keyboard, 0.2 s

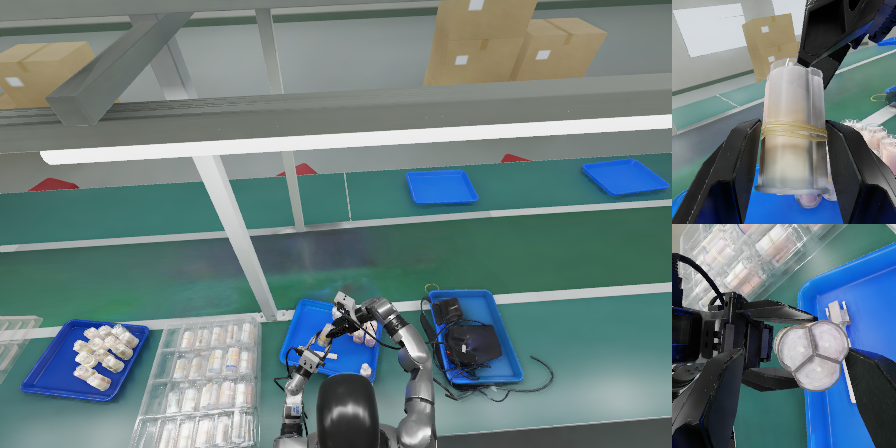R -39 927 390, -83 52 -18, 20 60 78, 53. L -58 954 382, 53 -15 83, 84 21 -50, 36. Camera 1116, -2 74 67, 100 3 0

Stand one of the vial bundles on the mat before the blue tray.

R> d23 r2 s5 i4 q5 l2 L> a38 f3 s18 k5 q3 x16
